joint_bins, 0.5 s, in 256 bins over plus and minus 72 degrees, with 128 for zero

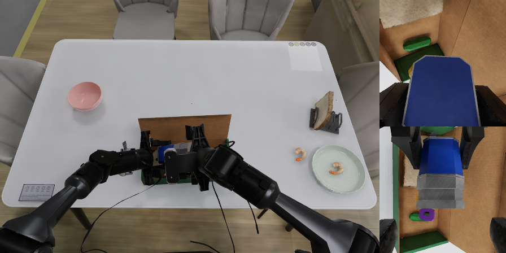R joints 54 86 -84 -16 62 -43, 275 -20 246, 47 25 -85, 86 9 50, 83. L joints -19 88 -48 -80 35 -38, 317 54 156, 39 -72 -58, 87 7 49, 53. Camera -3 -5 896, 49 -1 -87, -1 -100 1

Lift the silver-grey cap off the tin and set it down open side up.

124 137 136 129 110 128 255 128 128 128 128 128 128 131
